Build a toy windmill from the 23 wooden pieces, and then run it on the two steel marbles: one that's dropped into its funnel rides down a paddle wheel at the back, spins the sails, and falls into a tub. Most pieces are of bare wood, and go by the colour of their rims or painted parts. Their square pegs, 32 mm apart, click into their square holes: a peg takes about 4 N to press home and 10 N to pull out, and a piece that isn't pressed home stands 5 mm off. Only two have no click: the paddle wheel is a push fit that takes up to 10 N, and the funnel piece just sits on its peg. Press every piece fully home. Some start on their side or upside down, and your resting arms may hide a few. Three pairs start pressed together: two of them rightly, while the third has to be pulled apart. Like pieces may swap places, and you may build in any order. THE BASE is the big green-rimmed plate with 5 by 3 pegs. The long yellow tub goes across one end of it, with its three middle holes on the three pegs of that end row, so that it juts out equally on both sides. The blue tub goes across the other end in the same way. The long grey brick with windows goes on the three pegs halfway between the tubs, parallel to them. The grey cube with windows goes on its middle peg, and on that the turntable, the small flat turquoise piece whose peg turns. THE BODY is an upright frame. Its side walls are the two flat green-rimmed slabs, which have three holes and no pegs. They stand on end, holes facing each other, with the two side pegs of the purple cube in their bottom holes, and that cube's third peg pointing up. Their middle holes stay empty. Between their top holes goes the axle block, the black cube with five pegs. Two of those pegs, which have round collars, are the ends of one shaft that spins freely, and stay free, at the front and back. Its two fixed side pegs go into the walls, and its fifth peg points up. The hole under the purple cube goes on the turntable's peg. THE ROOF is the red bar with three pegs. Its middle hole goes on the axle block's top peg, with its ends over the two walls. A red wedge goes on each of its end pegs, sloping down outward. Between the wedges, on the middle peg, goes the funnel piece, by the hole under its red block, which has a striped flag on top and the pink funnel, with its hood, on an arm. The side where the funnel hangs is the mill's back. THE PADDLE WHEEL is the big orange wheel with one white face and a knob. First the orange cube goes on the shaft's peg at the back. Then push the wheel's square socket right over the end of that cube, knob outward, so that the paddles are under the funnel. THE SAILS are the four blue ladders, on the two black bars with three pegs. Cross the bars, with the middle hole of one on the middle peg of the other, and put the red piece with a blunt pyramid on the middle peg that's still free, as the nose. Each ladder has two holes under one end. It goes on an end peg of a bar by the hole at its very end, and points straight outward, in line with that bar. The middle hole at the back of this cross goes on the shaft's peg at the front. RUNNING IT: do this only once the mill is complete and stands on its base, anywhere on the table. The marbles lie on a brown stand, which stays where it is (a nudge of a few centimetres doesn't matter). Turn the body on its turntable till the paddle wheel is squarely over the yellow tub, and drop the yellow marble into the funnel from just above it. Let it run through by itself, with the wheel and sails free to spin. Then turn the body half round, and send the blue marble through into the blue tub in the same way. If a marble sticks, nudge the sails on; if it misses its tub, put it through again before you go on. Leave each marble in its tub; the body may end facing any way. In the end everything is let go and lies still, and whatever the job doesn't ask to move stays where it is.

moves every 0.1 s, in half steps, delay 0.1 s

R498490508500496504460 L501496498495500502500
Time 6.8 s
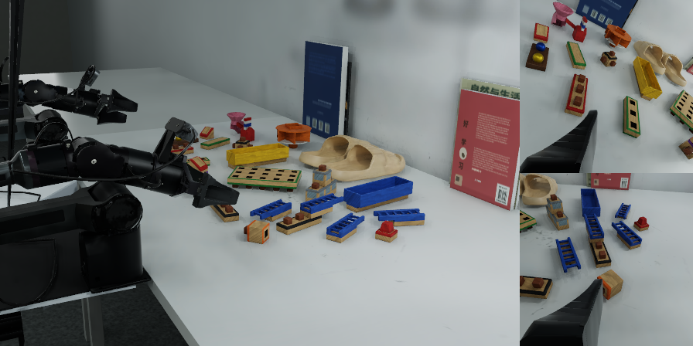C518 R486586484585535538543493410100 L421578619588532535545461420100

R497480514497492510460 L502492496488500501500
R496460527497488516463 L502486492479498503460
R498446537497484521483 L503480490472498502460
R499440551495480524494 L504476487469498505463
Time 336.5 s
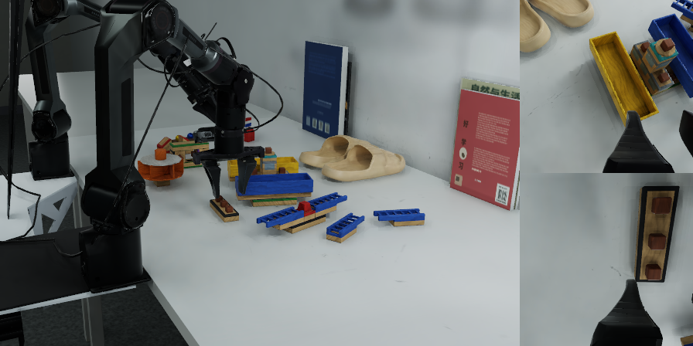C518 R486603526497600501593502536048 L483577582562577483474499403038

R501538503501500498500
R500534504
R502528505
R502522505
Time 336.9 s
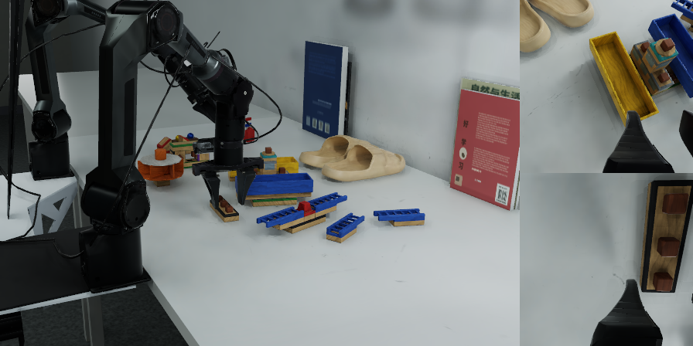C518 R486609526498600500593502536048 L483577582562577483474499403038

R502516505
R502516505
R500516504
R500514504
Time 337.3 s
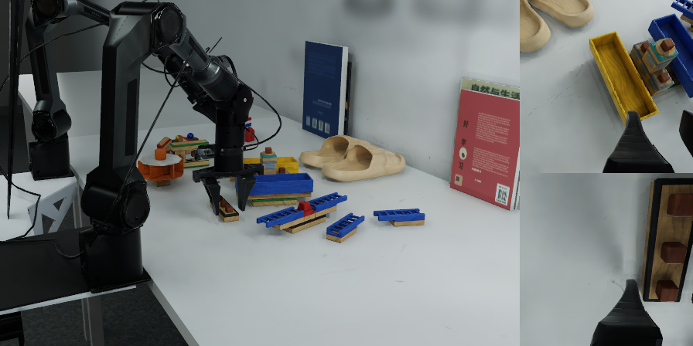C518 R486612526498600500593502536048 L483577582562577483474499403038

R501512503
R500510504
R500506504
R500502504
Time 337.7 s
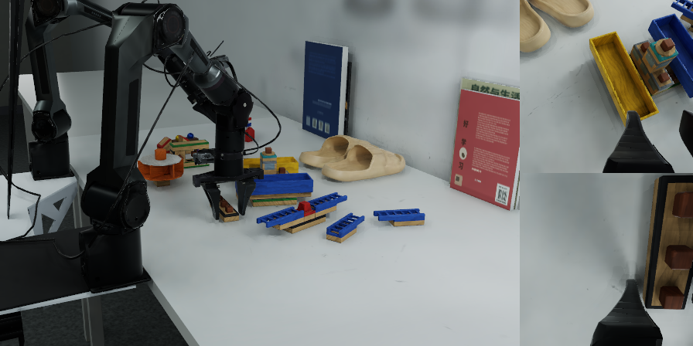C518 R486614526498600500593502536048 L483577582562577483474499403038

R500500504503500499460
R500500504503500499460
R499500502501500498466
R499500502500502500470
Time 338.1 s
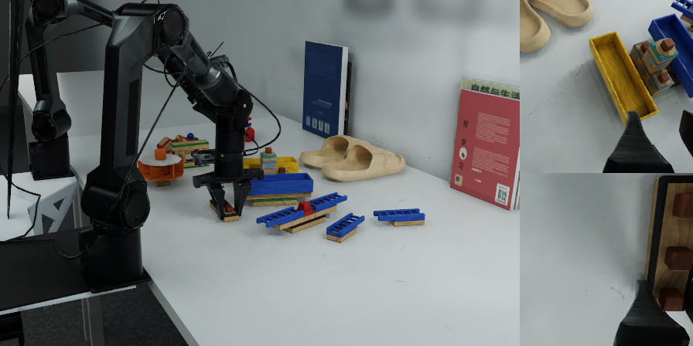C518 R486614526498600500593501536031 L483577582562577483474499403038

R499500502500502500470
R499500502500500500470
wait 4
R498484499
R499470497
R498456477
R498444459501498498490
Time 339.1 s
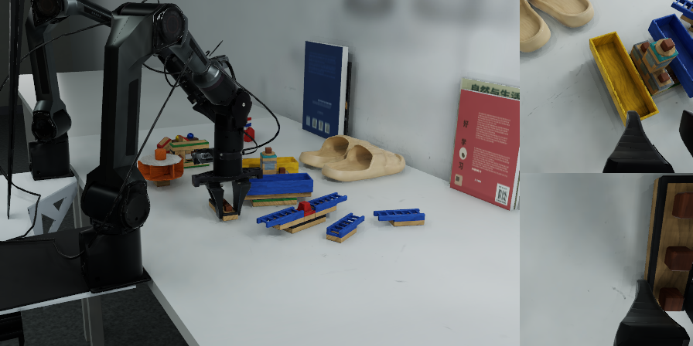C518 R485612526499600501593501537031 L483577582562577483474499403038

R494450435
R491464415497496501490
R492476416496494500490
R491486418496494500490
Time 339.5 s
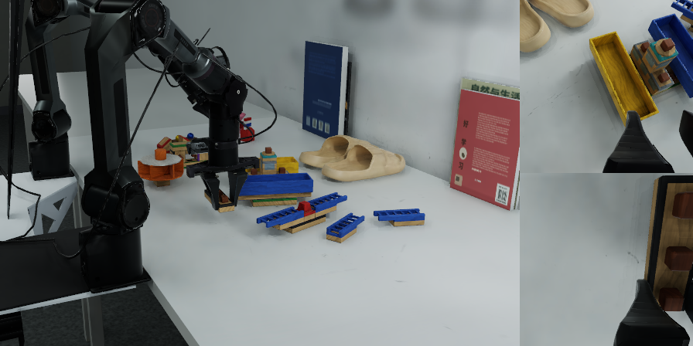C518 R484606516499600502593500538031 L483577582562577483474499403038

R492494422497494501490
R491498428
R493498441
R496504458
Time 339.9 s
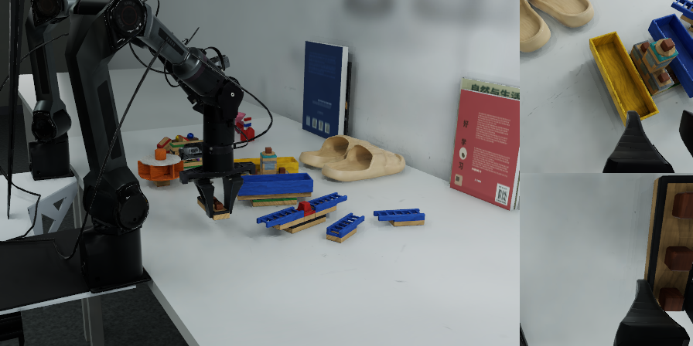C518 R482606505499600500592501540031 L483577582562577483474499403038

R497512470
R500514478501498498490
R502512483
R504508487
